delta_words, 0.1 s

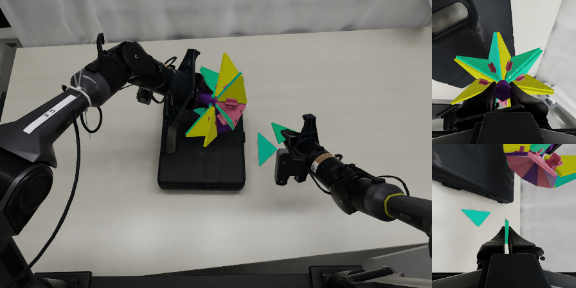R 194 640 343, -33 53 78, -5 -84 54, 4. L -3 579 402, 62 76 22, 26 -46 85, 26. Camera 762, 4 90 44, 100 -4 0

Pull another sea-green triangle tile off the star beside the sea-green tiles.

R right 35 down 53 away 23 tipnear 4 cw 2 tipright 3 close 4 L down 1 near 3 tipnear 6 ccw 5 tipright 4 close 26
